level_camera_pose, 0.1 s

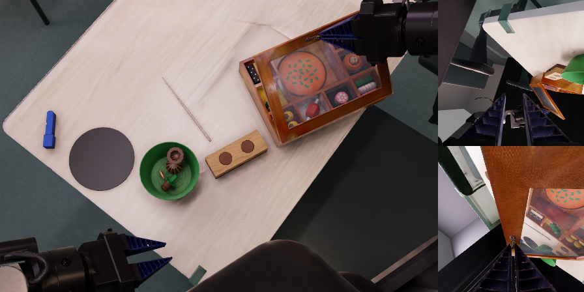R 198 919 470, -77 57 28, 29 72 -63, 7. L -99 977 73, 81 54 21, -42 29 86, 28. Camera 1105, 0 96 27, 100 0 0
R550730368423557528529572437007 L475744268581554521458529586028

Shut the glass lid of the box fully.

R547733372427562528531567433002
